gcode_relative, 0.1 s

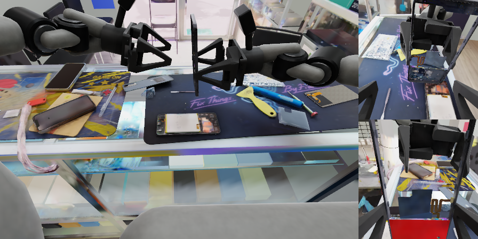R 430 11 145, -1 100 -10, 100 1 0, 75. L 456 84 163, 0 -96 -27, -99 -3 11, 89. Base. Camera 65 62 356, 68 -1 -73, -2 -100 0

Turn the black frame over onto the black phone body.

T1 G91 G1 X-3.0 Y0.3 Z-4.4 A-5.5 B-0.2 C-0.1 S68.8
T2 G91 G1 X6.9 Y8.3 Z-6.9 A5.5 B2.1 C0.3 S89.5
